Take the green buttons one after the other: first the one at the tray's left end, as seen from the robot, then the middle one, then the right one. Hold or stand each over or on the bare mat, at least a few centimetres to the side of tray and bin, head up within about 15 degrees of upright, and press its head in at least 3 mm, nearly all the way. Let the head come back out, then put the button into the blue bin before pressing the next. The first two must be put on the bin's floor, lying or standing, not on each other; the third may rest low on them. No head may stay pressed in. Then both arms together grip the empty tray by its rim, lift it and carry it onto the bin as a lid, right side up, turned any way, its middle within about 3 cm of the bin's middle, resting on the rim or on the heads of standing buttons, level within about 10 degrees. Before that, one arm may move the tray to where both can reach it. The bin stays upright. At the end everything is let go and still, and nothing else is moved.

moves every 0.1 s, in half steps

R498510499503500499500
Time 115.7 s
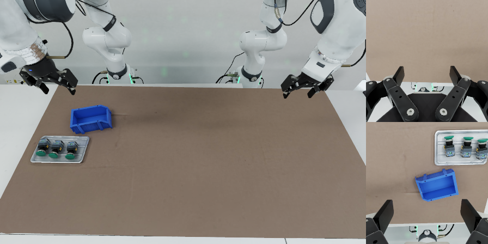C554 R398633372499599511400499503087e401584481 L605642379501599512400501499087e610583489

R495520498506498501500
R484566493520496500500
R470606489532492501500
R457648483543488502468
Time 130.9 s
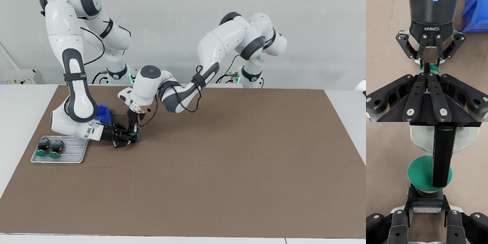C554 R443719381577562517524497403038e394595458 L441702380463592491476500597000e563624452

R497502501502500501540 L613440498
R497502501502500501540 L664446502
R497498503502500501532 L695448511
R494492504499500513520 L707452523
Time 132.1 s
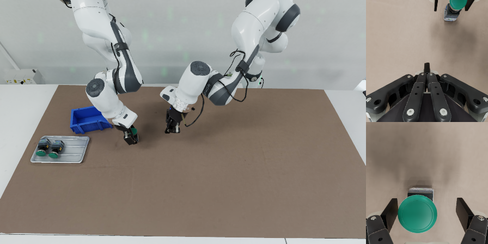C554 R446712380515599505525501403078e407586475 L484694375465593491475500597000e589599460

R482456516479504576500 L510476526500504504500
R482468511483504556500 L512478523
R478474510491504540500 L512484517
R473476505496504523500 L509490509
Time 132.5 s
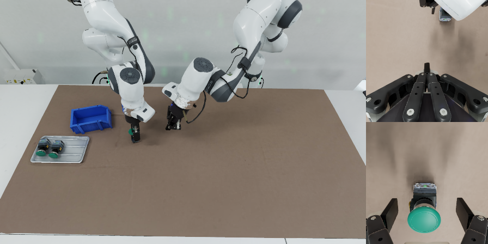C554 R447710381489599497525499403078e410585478 L485691378464593491476500597000e591597462

R471476500498504514500 L503496503
R472478498500504511460
R473480501500504511460 L495504496
R473482501500502511460 L494504495
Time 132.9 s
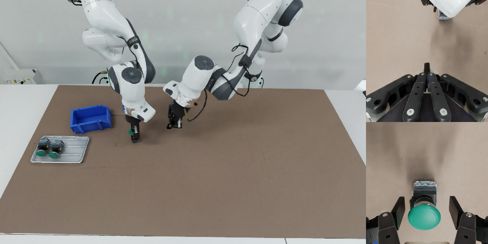C554 R446709381487599497525500403054e410585478 L486691378464593491476500597000e591596464

R475482502500502511460 L494504495
R479482502499502506460 L494504495
R485484500498502504461 L494504495
R491486500499502502461 L494504495
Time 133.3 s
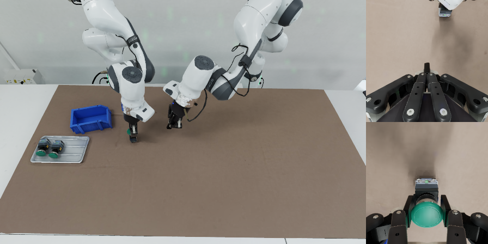C554 R444708381484599497524501403039e410585478 L486691378464593491476500597000e591596464

R495490502499500502461 L494504495
R501470503 L494504495
R503448503 L494502495
R503404503 L495500496
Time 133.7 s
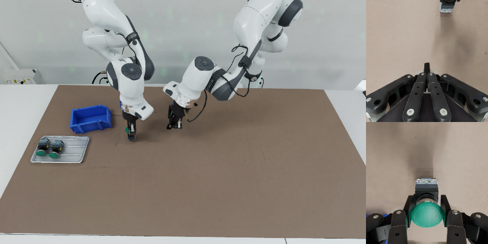C554 R442703381482598496523501403039e410584482 L486691378464593491476500597000e591596463

R503368503499500497490 L495498496
R486366511500514496490 L495498498
R469382521501528494490
R432430533501552492490
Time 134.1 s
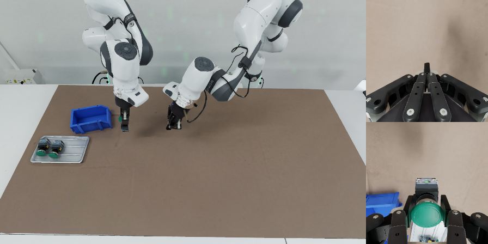C554 R438682382479598496513499401039e408582490 L486691377463592491476500597000e591596463

R403472539501572492490
R384500544502586490490
R376516551502594490490
R376518556501596492490
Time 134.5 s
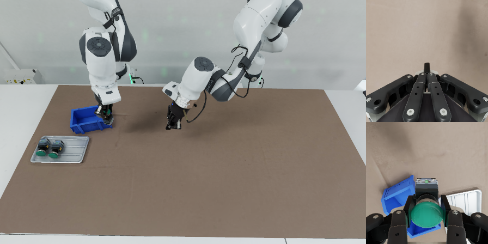C554 R418679387480598506469499405039e406581496 L485691378463592491476500597000e591596463

R380514557500596491490
R384510557497596492490
R384508557497598492490
R387508556497596492490
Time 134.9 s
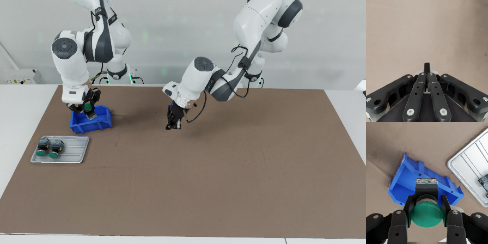C554 R396679394484598514426498433039e403580500 L485691378463592491476500597000e591596463

R388510554495596491490
R410510545495582491490
R431510537496568489490
R470510524498542490490
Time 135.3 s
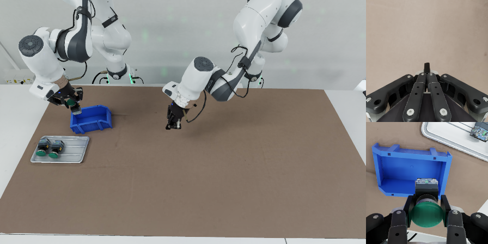C554 R378679400491598518405497469039e402580502 L485691378463593491476500597000e591596463

R499508513497522492490
R517508506497510492490
R523508504497504492490
R523508504497502492490
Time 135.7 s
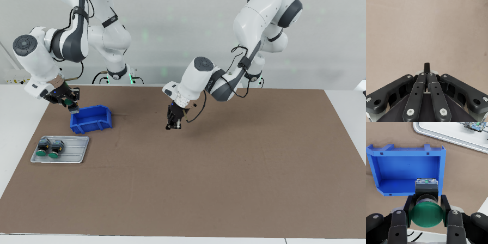C554 R377680401492598518403497475039e402580502 L485691378463593491476500597000e591596463

R523508504497502492490
R519508502496500494490
R513506501
R508504497
